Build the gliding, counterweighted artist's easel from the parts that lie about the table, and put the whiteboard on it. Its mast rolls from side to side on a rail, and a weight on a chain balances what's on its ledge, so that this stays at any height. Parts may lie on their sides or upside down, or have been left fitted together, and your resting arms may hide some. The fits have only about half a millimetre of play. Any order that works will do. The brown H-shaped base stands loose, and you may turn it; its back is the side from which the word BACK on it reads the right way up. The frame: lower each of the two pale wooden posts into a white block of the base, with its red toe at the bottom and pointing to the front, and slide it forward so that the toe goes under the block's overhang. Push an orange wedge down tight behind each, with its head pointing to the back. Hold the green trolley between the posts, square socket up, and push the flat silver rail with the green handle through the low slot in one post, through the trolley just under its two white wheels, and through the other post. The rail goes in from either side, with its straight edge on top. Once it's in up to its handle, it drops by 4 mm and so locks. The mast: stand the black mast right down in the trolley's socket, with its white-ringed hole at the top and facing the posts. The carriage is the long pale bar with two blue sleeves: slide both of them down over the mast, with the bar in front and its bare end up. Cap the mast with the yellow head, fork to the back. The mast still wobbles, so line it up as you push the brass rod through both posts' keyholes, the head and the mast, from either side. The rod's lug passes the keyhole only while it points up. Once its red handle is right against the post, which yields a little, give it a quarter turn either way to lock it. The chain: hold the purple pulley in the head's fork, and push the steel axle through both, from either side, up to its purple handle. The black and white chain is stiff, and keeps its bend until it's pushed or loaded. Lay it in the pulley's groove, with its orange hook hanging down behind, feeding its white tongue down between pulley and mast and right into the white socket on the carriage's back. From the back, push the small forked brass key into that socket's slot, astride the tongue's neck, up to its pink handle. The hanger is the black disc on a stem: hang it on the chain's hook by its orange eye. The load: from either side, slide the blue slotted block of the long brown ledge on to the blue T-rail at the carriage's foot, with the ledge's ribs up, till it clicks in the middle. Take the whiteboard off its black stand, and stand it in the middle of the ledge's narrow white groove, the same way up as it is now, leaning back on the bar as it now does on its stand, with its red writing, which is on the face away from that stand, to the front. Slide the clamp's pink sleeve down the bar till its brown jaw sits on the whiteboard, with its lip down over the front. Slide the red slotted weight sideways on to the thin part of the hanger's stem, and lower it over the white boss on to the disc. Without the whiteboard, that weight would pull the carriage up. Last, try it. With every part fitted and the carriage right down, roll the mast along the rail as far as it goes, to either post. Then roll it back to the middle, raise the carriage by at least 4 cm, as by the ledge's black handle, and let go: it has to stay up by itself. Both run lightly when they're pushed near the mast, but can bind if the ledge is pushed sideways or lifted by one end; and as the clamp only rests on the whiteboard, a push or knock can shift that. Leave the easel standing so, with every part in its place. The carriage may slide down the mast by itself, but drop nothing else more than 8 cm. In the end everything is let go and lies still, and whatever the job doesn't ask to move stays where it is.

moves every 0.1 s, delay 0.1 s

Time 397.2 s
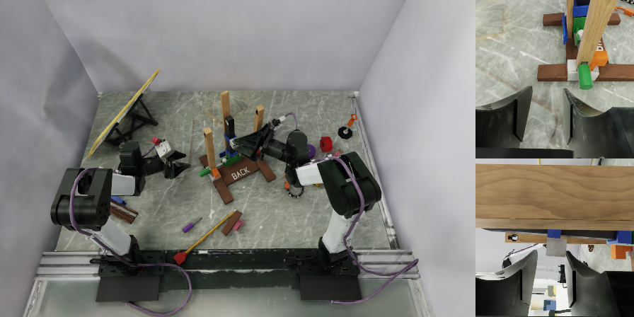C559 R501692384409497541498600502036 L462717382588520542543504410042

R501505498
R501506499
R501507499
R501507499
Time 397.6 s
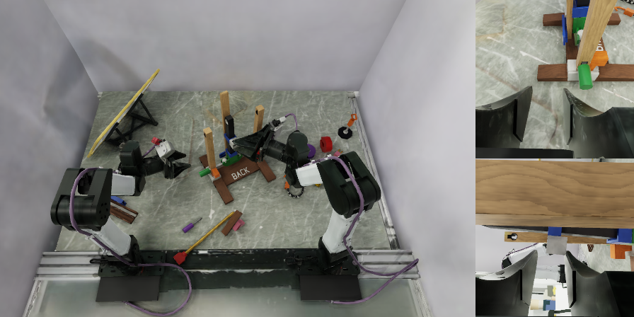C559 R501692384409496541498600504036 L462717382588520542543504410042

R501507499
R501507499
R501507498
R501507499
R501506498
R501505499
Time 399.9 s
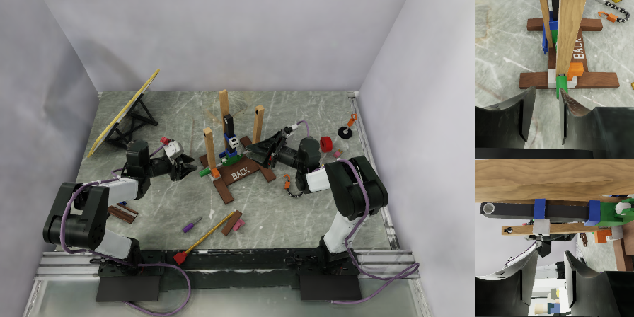C559 R514695381411501546500600499036 L473711374589526538540497408032

R523502506497506492500 L516502463477494509500
R519508513494508490500 L514501460478494510500
R513507511494506491500 L509500471483494508500
R514503514495508491514 L505502470484494509500
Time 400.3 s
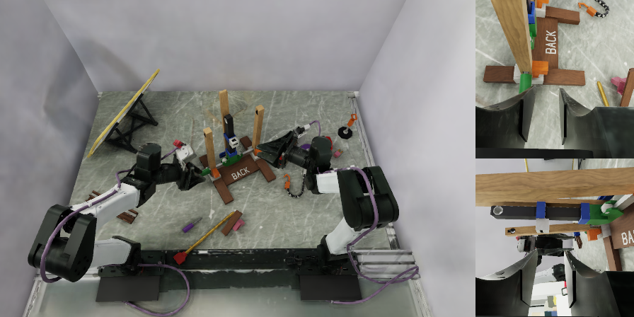C559 R521698382414509550507600494036 L480710362587538532541483410032

R516501517496509490514 L501504467484493511500
R520501520496511488511 L503502458484494512500
R517499517497509490500 L502498467488495509500
R518501514496509489500 L497500468488494511500
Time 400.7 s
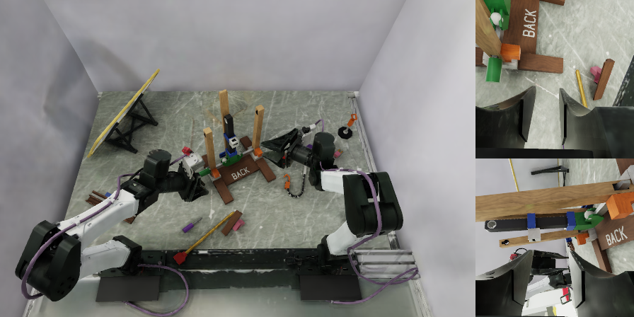C559 R526700387420519557515598488050 L482712351582550528544476413032

R519503511495508488500 L492504467488493513500
R522503512494509486500 L492504458487494515500
R518498510496507488500 L493501468491494512500
R519500508495507487500 L489503470492493514500
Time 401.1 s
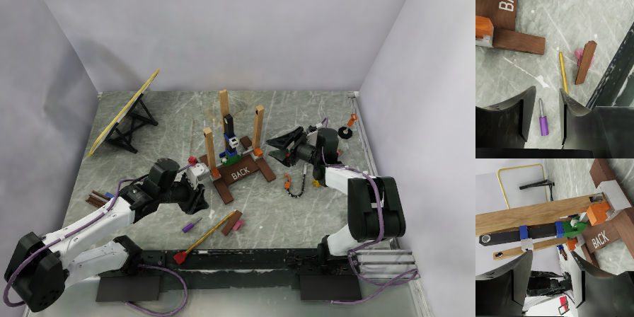C559 R531703390427531561524595480050 L482713339576561523548472417032

R522503505493508485500 L486508469492492517500
R524504504492508485500 L486507467493493518500
R529504502490508482500 L486509466496492521500
R533506499488507480500 L485512468498490524500
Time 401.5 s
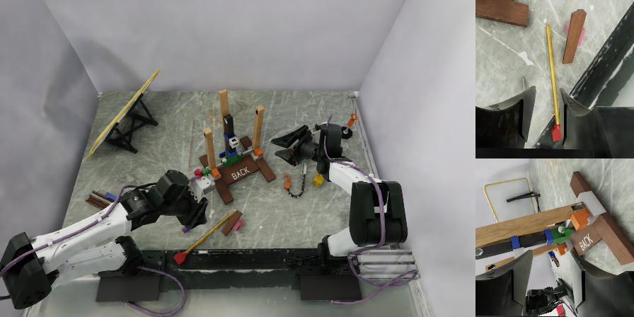C559 R537705391435544562533590471050 L480717328565574519553474420032

R536508495485507478500 L487519472503490526500
R538509491484506476500 L488524480507490526500
R538510486482504476500 L493527497508489519500
R539510482480502476500 L499525510508489511500
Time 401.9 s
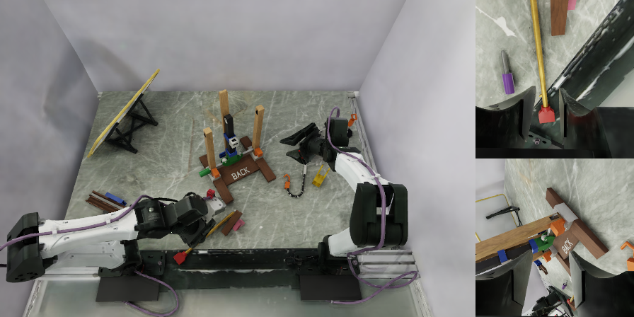C559 R547708392450563559548577458050 L479726316544588518557488419032

R539510480478500476500 L503514516507491504500
R539513478476499477500 L504507514506493500500
R538514475474498478500 L502502510505495499500
R538513472474497478500 L500502507504496499500
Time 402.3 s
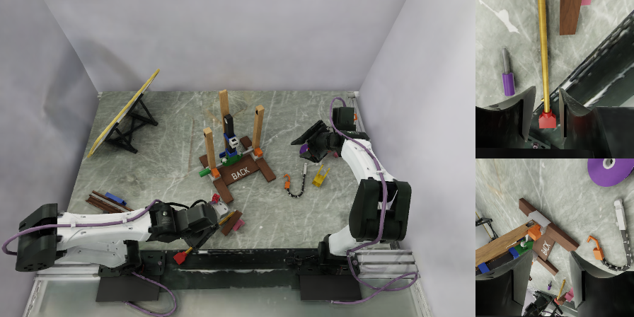C559 R558710390465581548561558447050 L479729319540588524562493422032

R538509470473495479500 L499502506503497500500
R537505469473493480500 L498502505503497500500
R537503467473492481500 L498502505503497500500
R536501464473491482500 L499502505503498500500
